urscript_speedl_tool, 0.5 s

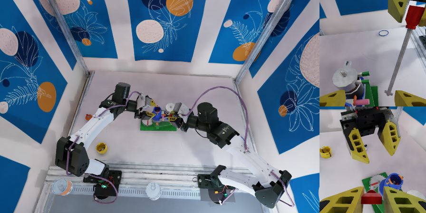R 72 674 384, -82 37 44, 42 -14 90, 18. L -15 714 445, 94 34 3, -1 13 -99, 48. Camera 991, 2 84 55, 100 -3 0

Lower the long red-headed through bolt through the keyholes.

speedl(in_tool([0.035, 0.078, -0.011, -0.44, -0.23, 0.41]), a=5) # right
rq_move(248) # right
speedl(in_tool([-0.053, -0.095, 0.008, 0.10, 0.12, -0.25]), a=5) # left
rq_move(122) # left
